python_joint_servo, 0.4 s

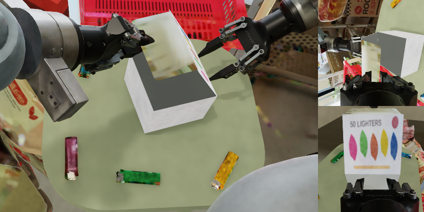R joints -150 -44 97 88 57 8 -53, 411 -10 582, -24 79 -57, 96 29 0, 53. L joints 107 -6 -73 -137 18 -18 32, 372 122 704, 46 -65 -60, -18 59 -79, 20. Camera 0 199 1207, 46 -16 -88, -8 -99 14
right.servo_j([-2.620, -0.769, 1.688, 1.538, 1.002, 0.135, -0.934])
right.gripper.move(0.053)
left.servo_j([1.862, -0.108, -1.283, -2.386, 0.306, -0.319, 0.562])
left.gripper.move(0.020)

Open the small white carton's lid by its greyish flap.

right.servo_j([-2.620, -0.774, 1.687, 1.541, 1.002, 0.131, -0.926])
right.gripper.move(0.052)
left.servo_j([1.807, 0.074, -1.330, -2.387, 0.146, -0.201, 0.560])
left.gripper.move(0.013)
